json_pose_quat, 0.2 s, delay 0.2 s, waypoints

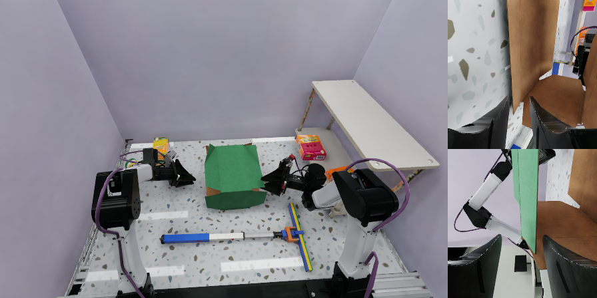R 353 -111 141, 34 94 -1, -3 0 -100, 50. L 433 181 68, 31 -83 -46, 2 -48 88, 27. Camera -89 68 812, 68 -4 -73, -6 -100 0
{"right": {"position": [0.353, -0.111, 0.141], "rotation": [0.695, -0.698, 0.133, -0.110], "gripper": 0.050}, "left": {"position": [0.433, 0.181, 0.068], "rotation": [0.501, 0.851, 0.091, 0.129], "gripper": 0.027}}

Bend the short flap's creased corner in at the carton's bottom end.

{"right": {"position": [0.367, -0.071, 0.135], "rotation": [0.695, -0.693, 0.143, -0.129], "gripper": 0.038}, "left": {"position": [0.432, 0.181, 0.068], "rotation": [0.501, 0.850, 0.092, 0.133], "gripper": 0.028}}
